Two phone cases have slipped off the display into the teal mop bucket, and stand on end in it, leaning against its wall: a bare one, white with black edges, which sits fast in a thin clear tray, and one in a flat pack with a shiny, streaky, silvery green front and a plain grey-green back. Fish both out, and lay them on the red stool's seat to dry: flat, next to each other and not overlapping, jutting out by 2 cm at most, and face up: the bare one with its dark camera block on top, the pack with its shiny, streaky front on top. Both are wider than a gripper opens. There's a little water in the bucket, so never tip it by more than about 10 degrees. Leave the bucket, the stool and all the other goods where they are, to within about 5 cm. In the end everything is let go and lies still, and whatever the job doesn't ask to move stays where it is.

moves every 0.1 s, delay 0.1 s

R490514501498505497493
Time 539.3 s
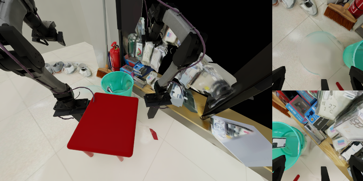C549 R530572422491589545598500518090 L377569397490587549599503516090

R480529502496509495493
R466547502494514493490
R461556503495519492494
R458560500495519491490
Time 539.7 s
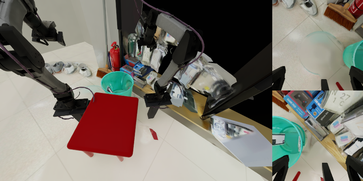C549 R520586420499593537599495515078 L377569397490587549599503516090

R456562497496517490493
R458564494496515490490
R459566490496514489493
R462567488496513489490
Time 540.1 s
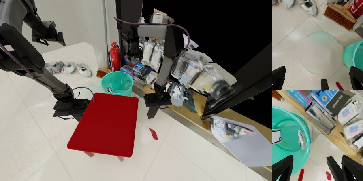C549 R504608416513596526598484508065 L377569397490587549599503516090

R464568486496512488493
R468569486497510488500
R469569486498509489500
R470569489500508491500
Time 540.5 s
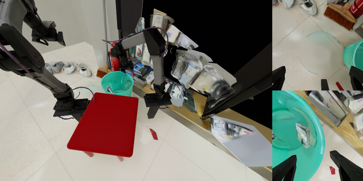C549 R492633410528594517595471504058 L377569397490587549599503516090

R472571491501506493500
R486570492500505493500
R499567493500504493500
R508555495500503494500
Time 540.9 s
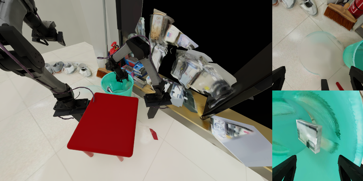C549 R486657407536592514593463503058 L377569397490587549599503516090

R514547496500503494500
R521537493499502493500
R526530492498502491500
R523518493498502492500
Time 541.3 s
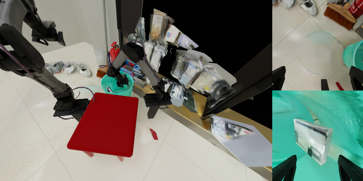C549 R489670405538592513592461502058 L377569397490587549599503516090

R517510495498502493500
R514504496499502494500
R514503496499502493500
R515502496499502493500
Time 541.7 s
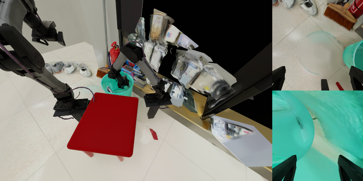C549 R489671405538592513592461502058 L377569397490587549599503516090

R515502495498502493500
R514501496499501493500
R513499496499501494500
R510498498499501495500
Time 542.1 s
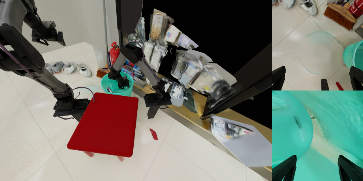C549 R491673404541591511591459501058 L377569397490587549599503516090

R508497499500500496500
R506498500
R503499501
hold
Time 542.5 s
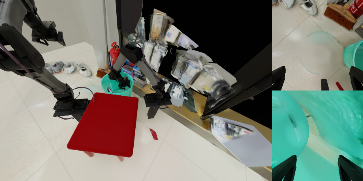C549 R493672404544589511590456501058 L377569397490587549599503516090

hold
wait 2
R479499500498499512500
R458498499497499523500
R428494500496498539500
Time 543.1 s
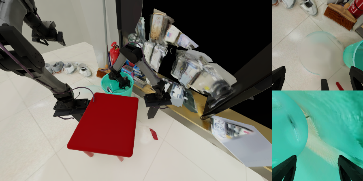C549 R492673403542590510591458501058 L377569397490587549599503516090

R400486502495497553500
R387475505497496559500
R384468507498495560500
R398470505499494553500
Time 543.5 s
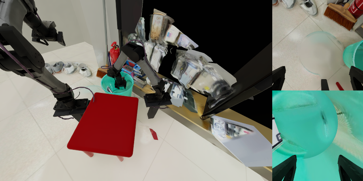C549 R472673404504600507600496501058 L377569397490587549599503516090

R410473504499494547500
R423477502499494541500
R430479502500494537500
R444485501500495529500
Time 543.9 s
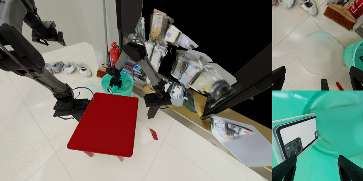C549 R457673404476597505597524502058 L377569397490587549599503516090

R456492499499495522500
R466495498499496517500
R473495498499496514500
R474490499500497513500
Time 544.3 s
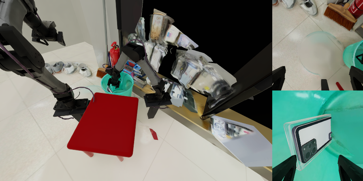C549 R452674404468595504595532503058 L377569397490587549599503516090

R474487499500497513500
R475488499500497512500
R476488499500497512500
R478489500501497511500
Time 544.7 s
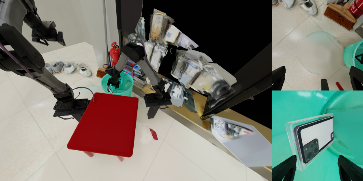C549 R450673404464593503593536503058 L377569397490587549599503516090

R482490502501498509500
R487492502501498507500
R491494502501499504500
R495496502
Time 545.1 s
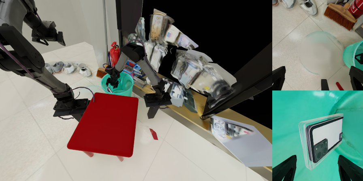C549 R447672404458591503591542504058 L377569397490587549599503516090

R498497501
R499498501
R499498501
R499498501
R500498501
R499498501
R499498501
R499498501
R499498501
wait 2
R489504497501498500500
R479509492501495500500
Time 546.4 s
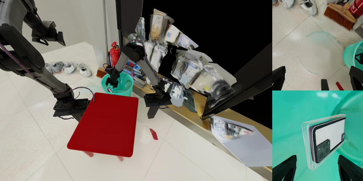C549 R446671404457590503590543505058 L377569397490587549599503516090

R479516492501495500500
R490528491499496497500
R500533493499498496500
R499528494
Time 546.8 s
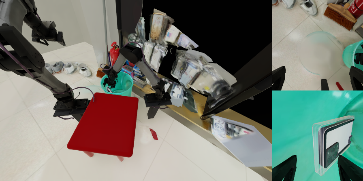C549 R441675403457590503590543507058 L377569397490587549599503516090

R499523496
R497520498
R498519499
R499518500
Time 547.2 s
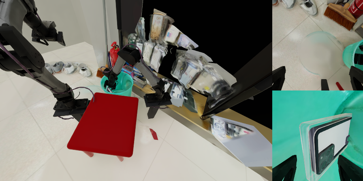C549 R441679402459591502591541507058 L377569397490587549599503516090

R500515500
R500513500
R506510501501499498500
R512509502501499494500
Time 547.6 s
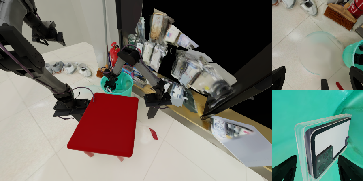C549 R441681402459591502591541508058 L377569397490587549599503516090

R520507503502499487500
R528505503502499480500
R532503504503500475494
R536502505503500472494
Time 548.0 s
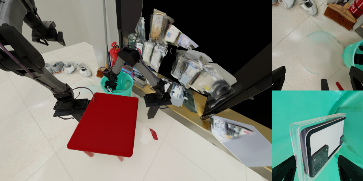C549 R444679404470595503595530509054 L377569397490587549599503516090

R539505502503500471491
R541509499502500470494
R532513495501499474486
R523516492500499477489
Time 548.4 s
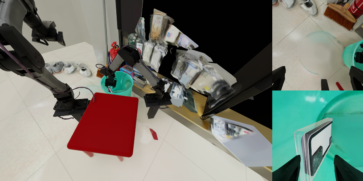C549 R447677406484599506598515509042 L377569397490587549599503516090

R521517491500499482460
R522516492500500485464
R520514494500500489484
R519513497500500490500
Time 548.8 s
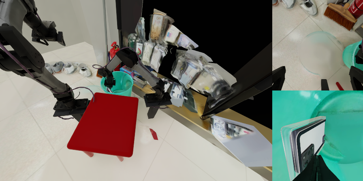C549 R448677405492600506599507511000 L377569397490587549599503516090

R518513497500500491500
R517513497500501491500
R515512497499501492500
R511508497499500495500
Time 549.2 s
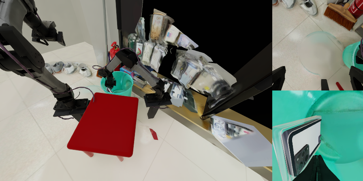C549 R451680404498600506599501510000 L377569397490587549599503516090

R505502498
hold
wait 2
R498490499500502504528
R497482498500505508528
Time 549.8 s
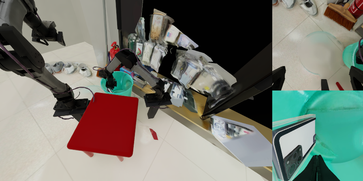C549 R454682403501600505599498510018 L377569397490587549599503516090

R493476498499505516540
R480465502499504526523
R463464506499503535520
R452469508499502539509
